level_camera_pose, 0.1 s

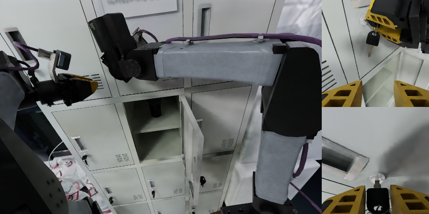R -150 125 487, -29 16 94, 58 82 4, 21. L -229 162 404, 69 16 70, 71 1 -70, 29. Camera 727, -6 56 83, 100 10 0
R462531372471516594558582504021 L443540351569516570571501430029

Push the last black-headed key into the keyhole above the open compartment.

R465532376476515596558582502000 L443540351569516570571502430030
